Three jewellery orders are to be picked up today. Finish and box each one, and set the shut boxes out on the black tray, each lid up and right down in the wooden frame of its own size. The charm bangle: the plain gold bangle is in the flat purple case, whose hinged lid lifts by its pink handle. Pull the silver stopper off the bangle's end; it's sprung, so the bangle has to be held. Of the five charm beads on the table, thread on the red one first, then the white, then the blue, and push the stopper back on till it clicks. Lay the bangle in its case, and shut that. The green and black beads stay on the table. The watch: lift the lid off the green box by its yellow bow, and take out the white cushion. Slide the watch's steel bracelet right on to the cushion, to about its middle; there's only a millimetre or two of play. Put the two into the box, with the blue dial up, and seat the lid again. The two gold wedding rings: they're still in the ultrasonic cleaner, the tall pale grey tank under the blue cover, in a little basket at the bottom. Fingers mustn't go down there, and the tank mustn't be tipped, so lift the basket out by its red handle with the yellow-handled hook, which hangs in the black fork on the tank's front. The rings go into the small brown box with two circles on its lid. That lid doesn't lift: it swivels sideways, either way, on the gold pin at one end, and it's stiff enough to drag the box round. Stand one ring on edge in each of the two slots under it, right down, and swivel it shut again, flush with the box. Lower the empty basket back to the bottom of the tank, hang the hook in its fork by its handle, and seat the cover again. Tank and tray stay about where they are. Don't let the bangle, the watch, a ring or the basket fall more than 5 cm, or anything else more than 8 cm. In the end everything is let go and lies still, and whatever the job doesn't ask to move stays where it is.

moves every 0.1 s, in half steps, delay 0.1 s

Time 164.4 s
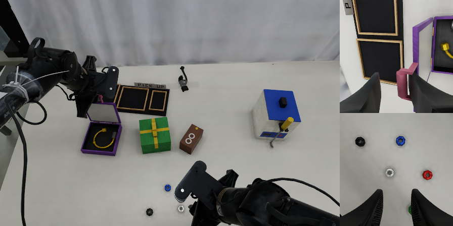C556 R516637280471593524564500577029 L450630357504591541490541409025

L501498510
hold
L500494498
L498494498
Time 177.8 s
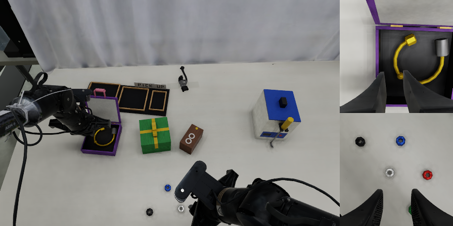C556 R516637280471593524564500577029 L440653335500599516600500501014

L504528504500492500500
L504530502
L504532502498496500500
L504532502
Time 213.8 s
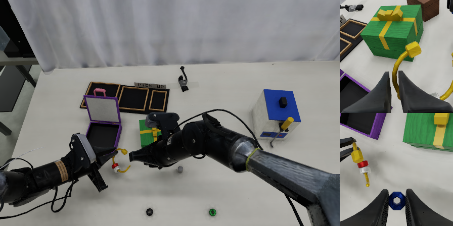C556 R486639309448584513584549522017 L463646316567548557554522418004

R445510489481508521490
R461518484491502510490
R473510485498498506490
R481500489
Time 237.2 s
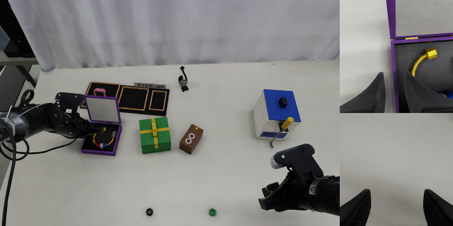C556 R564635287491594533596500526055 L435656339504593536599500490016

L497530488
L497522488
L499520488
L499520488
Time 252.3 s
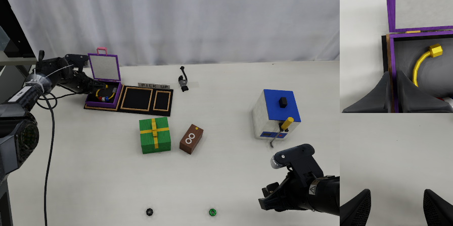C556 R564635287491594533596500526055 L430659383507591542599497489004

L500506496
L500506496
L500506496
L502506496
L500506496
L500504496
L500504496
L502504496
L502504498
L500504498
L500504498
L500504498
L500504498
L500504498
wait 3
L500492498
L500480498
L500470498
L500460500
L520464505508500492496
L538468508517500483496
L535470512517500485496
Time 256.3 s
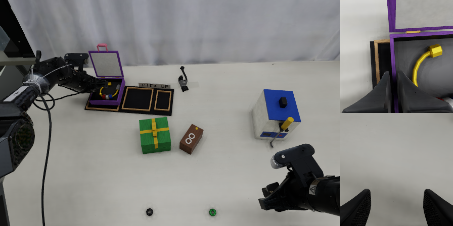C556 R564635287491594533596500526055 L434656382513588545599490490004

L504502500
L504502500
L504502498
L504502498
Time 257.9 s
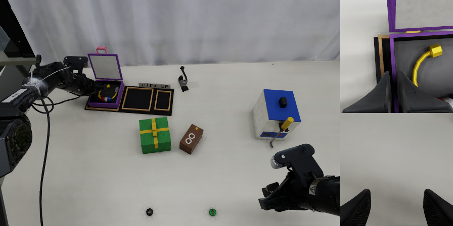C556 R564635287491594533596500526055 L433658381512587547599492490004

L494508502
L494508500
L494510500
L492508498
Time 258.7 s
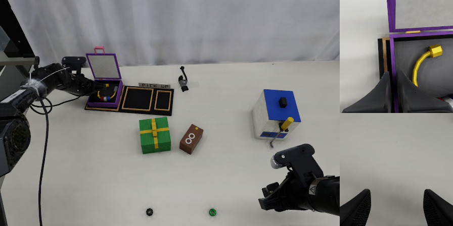C556 R564635287491594533596500526055 L432658382513586549599491491004

L496514494490500509496
L498516496487500511496
L500518496487500511496
L500518496488500509496
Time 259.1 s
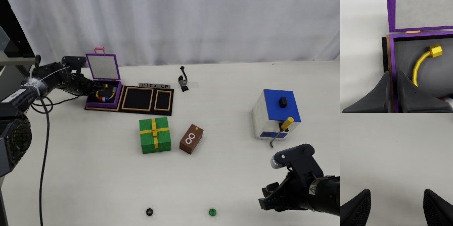C556 R564635287491594533596500526055 L431658382509588547599495491004

L498516496492500504496
L498514496494500502496
L498512496
L498514496
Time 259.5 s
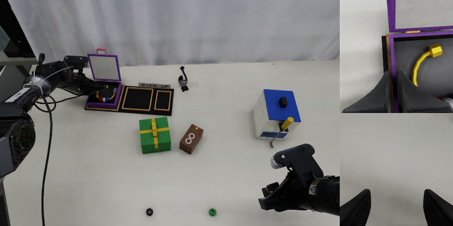C556 R564635287491594533596500526055 L431659382507589545600497491004

L498512496
L498512496
L498512496
L498510496
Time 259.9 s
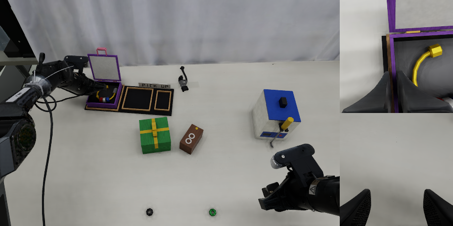C556 R564635287491594533596500526055 L431659382507589544600497491004

L498510496
L500510496
L500508496
L500508496
L500508496
L500508496
L500508496
L500508496
L500506498
L500506498
L500506498
L500506498
L500506498
L500506498
L500504498
L500504498
L502504498
L500504498
L500504498
L500504498
L500504498
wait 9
L492500498
L484500501
L480500503
L474498503
L470498504
L466498504
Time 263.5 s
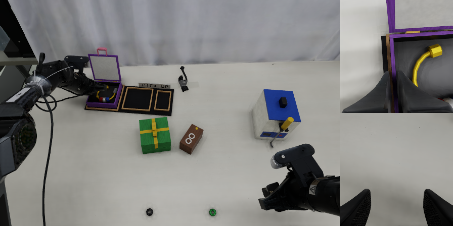C556 R564635287491594533596500526055 L431659382507589544599497490004

L466498504
L468498504
L470498504
L468498504
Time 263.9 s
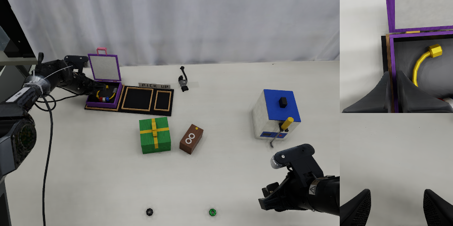C556 R564635287491594533596500526055 L431659382508589544599496489004

L468498502
L470498502
L472498501
L472498501
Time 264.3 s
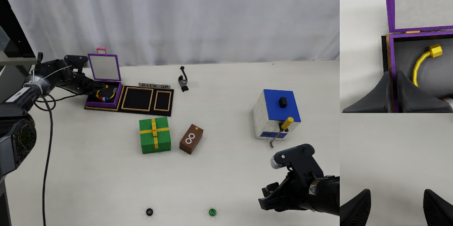C556 R564635287491594533596500526055 L431659383509589544599495489004

L474498501
L478500499
L484500501
L490500501
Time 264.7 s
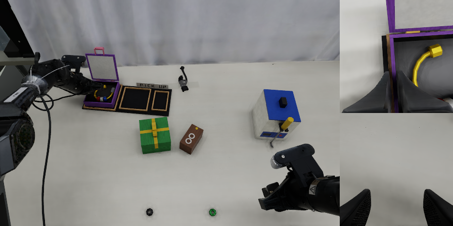C556 R564635287491594533596500526055 L428659383508589544599496489004

L492500500
L494500500
L494498500
L494498500
L494498500
L494500500
L494500500
L494500500
L494498500
L494498500
L494498500500498502514
L494498498500498502513
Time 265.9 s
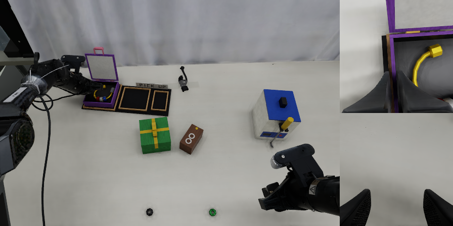C556 R564635287491594533596500526055 L428659383508590544599496489006

L500474498500498502510
L516448497
L552432469500494500500
L589416447500488498500
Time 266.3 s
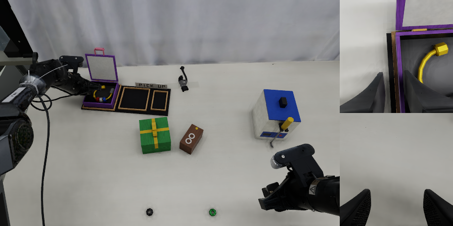C556 R564635287491594533596500526055 L426659381506591542600497492017

L631410429504488498519
L665412427508490496519
L690422424510494495540
L692430420510494495540
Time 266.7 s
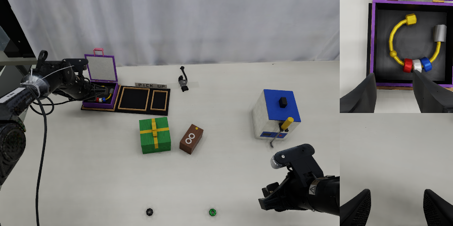C556 R564635287491594533596500526055 L439651366499593537600500503047

L688432416512494493540
L684432414514492491531
L682438409513490487519
L679442401513490485507
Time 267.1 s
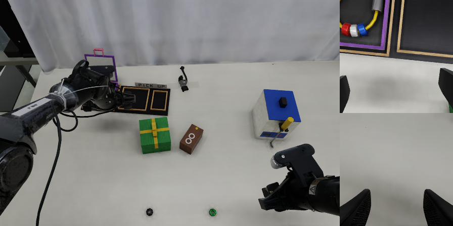C556 R564635287491594533596500526055 L459646355495592538600501509094

L668470387509492488500
L658494378504496494500
L629508389502500498500
L605510402
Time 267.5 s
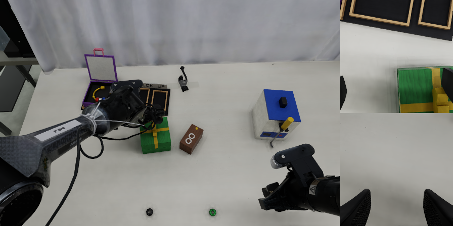C556 R564635287491594533596500526055 L479646340493591541599500516098

L579500430504504498500
L563492449504504496500
L552486463502506496500
L547484470502506494500
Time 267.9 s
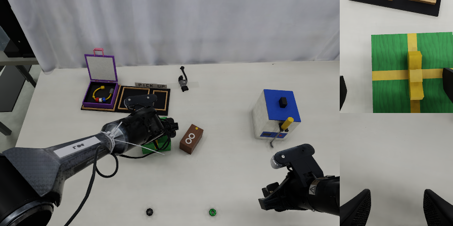C556 R564635287491594533596500526055 L486648332491591541598502517098

L543484472502508494500
L543484472502508494500
L543484472500508494500
L543484472500508494500
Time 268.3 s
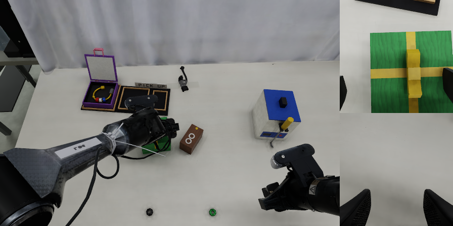C556 R564635287491594533596500526055 L486648332491590542598502517098

L537486476500506496500
L523488485
L512490493
L506492500
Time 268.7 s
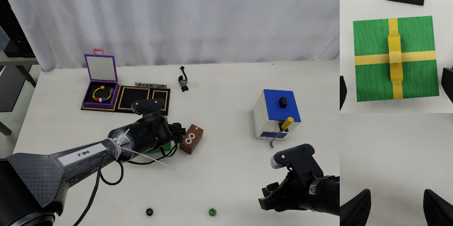C556 R564635287491594533596500526055 L491648329493591542599501514098

L502494502
L502496502
L502496504
L502496504
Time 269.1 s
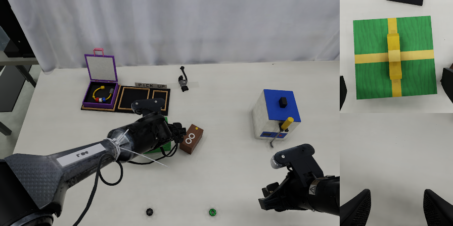C556 R564635287491594533596500526055 L491647328493591541599501514098

hold
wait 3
L499522510
L495540522502502498500
L496558530
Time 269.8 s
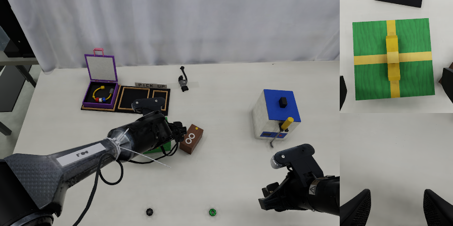C556 R564635287491594533596500526055 L491648329494591542599500515098

L494570534
L493566528
L493558524
L495538516
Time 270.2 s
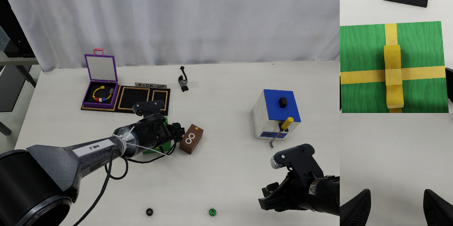C556 R564635287491594533596500526055 L491656333494591542599499515098

L497522512
L498512508
L500510506
L500510506
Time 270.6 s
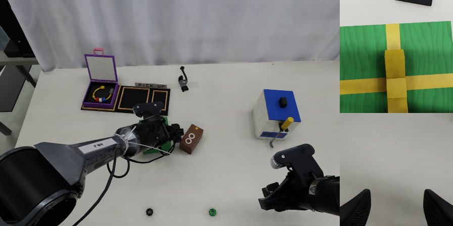C556 R564635287491594533596500526055 L490658334494591542599499515098

L500510506
L498508504
L498504504
L498502502500500500480
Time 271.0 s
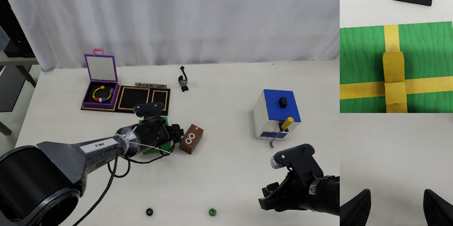C556 R564635287491594533596500526055 L490659335495591542599499514098

L498504500498500502480
L500502498498500500489
L500502498500500500490
L500502498500500500490
L500502498498500500490
L496478502
L492454506500504502490
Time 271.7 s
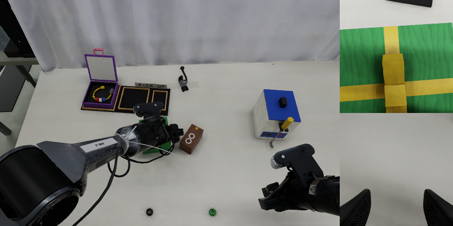C556 R564635287491594533596500526055 L490659335495591542599499513089

L465448550504516498490
L439444595510526493490
L417446630515532489490
L413448645519536487490
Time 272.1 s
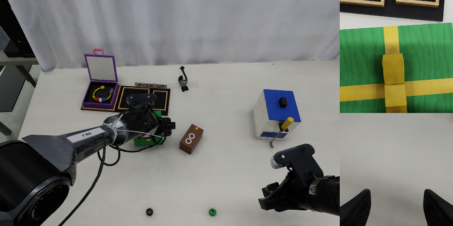C556 R564635287491594533596500526055 L483656343498591541600500506089

L434466622517530487490
L453486597513522489490
L473492563510512491490
L490488541510508493490
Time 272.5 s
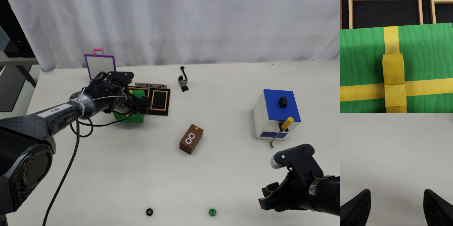C556 R564635287491594533596500526055 L469655361509589545600494492089

L501480526510504495490
L507474520510502495490
L509474516508500496490
L509474516508500496490
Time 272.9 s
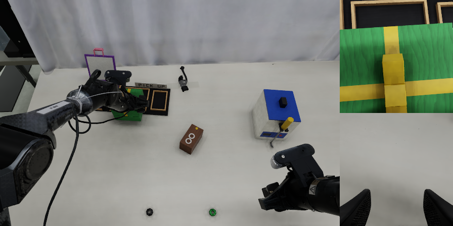C556 R564635287491594533596500526055 L468656363511589545599493489089

L509474514508500496490
L509476512508500496490
L507478510506500496490
L507480510506500498490
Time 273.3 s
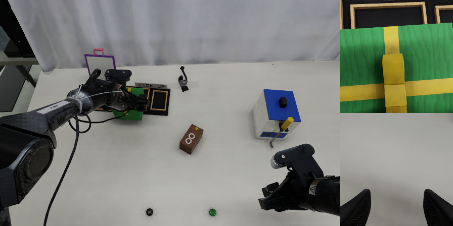C556 R564635287491594533596500526055 L468655363511588545599493490089

L504482508
L502486504
L500492502
hold
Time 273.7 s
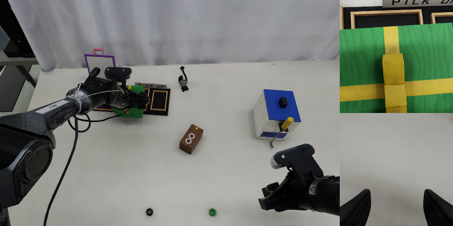C556 R564635287491594533596500526055 L469653365512587547599492489089

hold
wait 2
L501502520
L504502540
L507506558498498500490
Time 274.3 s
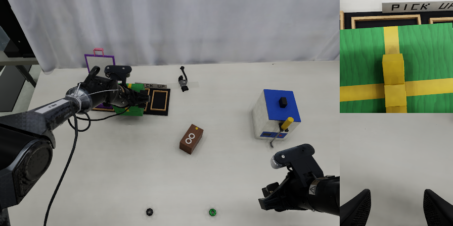C556 R564635287491594533596500526055 L470651368513586550599491489089

L505518562494498502490
L500532538492498502490
L497540514490498503490
L496536496492500502490
